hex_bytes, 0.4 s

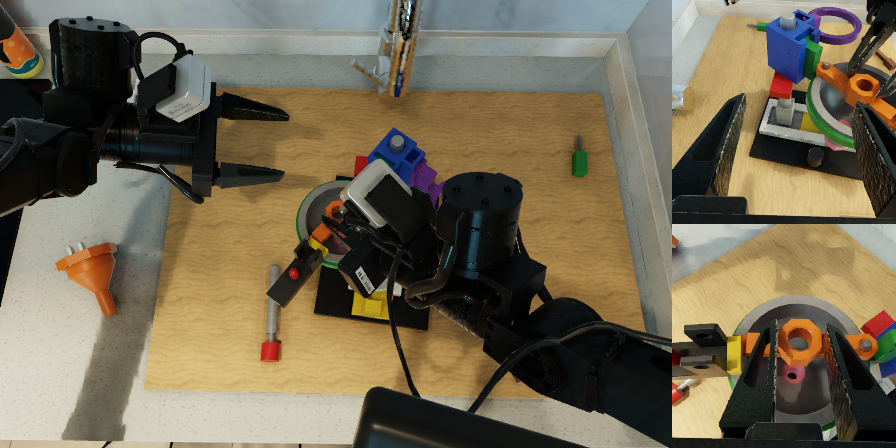R 8 512 205, -63 48 61, 68 -3 73, 25. L -64 483 271, 97 24 4, 4 1 -100, 60. Camera 706, 0 93 36, 100 0 0

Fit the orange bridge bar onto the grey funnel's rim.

7D77FA8008F17F976FDDF80080080080080080058F
